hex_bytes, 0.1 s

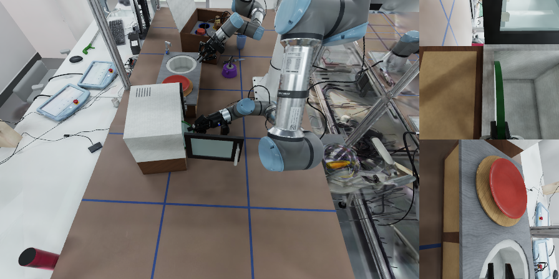R -63 796 1159, -70 70 -15, -71 -69 8, 18. L -100 860 664, -90 0 -45, 0 -100 0, 10. Camera 1014, 0 82 58, 100 0 0

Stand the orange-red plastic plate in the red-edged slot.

89382687C7DD88B6F4CB5800800800800800800FEB
